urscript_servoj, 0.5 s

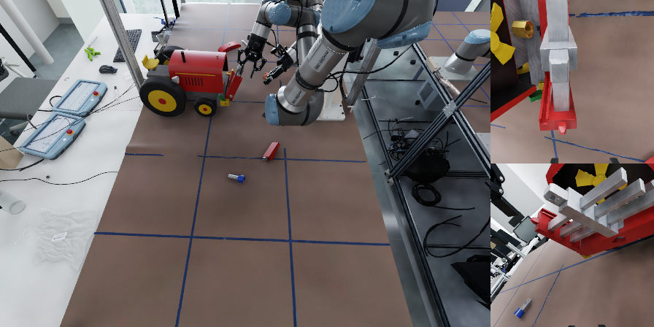R joints -1 -67 90 -5 48 63, 300 -8 143, 67 66 -34, 32 -67 -67, 25. L joints -21 -149 -107 -39 -78 15, 409 96 264, 33 45 -83, -94 8 -33, 50. Camera 375 1114 1009, 2 -56 -83, -100 -3 0
servoj([-0.0109, -1.1700, 1.5751, -0.0947, 0.8317, 1.0986]) # right
rq_move(184) # right
servoj([-0.3751, -2.5954, -1.8598, -0.6736, -1.3584, 0.2676]) # left
rq_move(111) # left

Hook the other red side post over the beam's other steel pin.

rq_move(186) # right
servoj([-0.4612, -1.9993, -2.2373, -1.0531, -1.6421, 0.5466]) # left
